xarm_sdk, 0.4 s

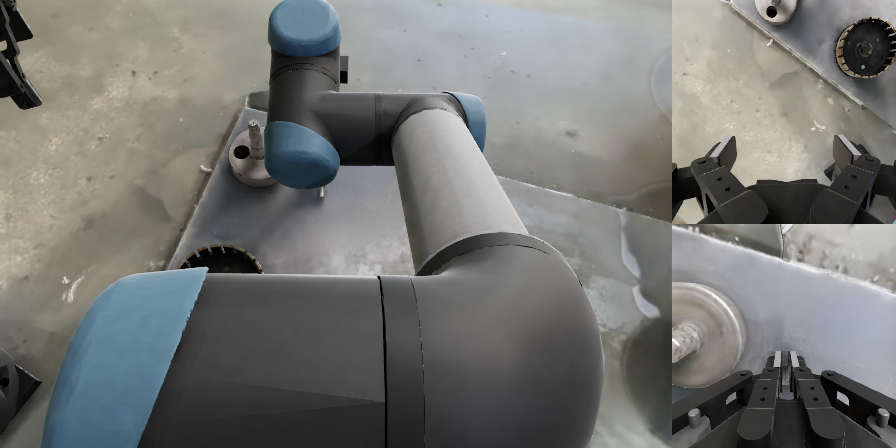R 515 119 27, 1 0 -100, 47 -88 1, 6. L 325 338 309, 0 -1 -100, -65 -76 1, 85. Camera 144 -141 784, 37 22 -90, 52 -86 0
right.set_servo_cartesian([515.2, 118.7, 26.9, 179.6, -0.2, 28.1])
right.set_gripper_position(58)
left.set_servo_cartesian([325.4, 338.0, 308.7, 179.6, -0.5, -40.9])
left.set_gripper_position(849)

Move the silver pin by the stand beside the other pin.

right.set_servo_cartesian([511.3, 110.6, 21.8, 179.5, 0.0, 28.1])
right.set_gripper_position(0)
